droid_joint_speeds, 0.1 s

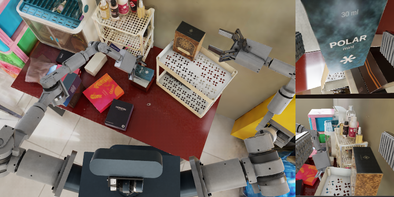R joints -77 73 143 -118 104 90 -32, 485 -284 555, 51 85 -13, 86 -51 3, 74. L joints 22 93 -34 -27 84 -54 93, 552 7 107, 5 -55 -84, 90 -33 27, 80. Camera -40 -48 1334, 33 1 -94, 4 -100 0

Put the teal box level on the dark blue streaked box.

[0.00, 0.00, 0.00, 0.00, 0.00, 0.00, 0.00, 0.06, 0.00, 0.04, -0.01, 0.08, -0.02, 0.01, 0.06, 0.00]
